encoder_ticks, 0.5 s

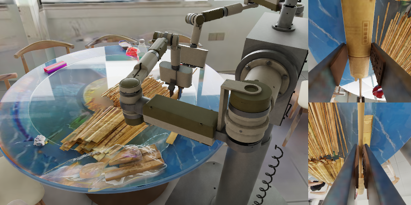R joints -7 39 -107 97 69 142, 385 -201 224, -1 36 -93, -100 -3 0, 4. L joints 4 93 -76 94 -81 9, 377 -60 215, 2 -14 -99, 100 3 1, 33. Camera -47 888 938, 40 -70 -60, -87 -50 0
1969,2496,833,3152,2836,3660,4,2099,3111,1188,3116,1126,2154,33

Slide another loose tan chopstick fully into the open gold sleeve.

1969,2517,834,3142,2831,3680,0,2099,3136,1218,3112,1126,2158,29
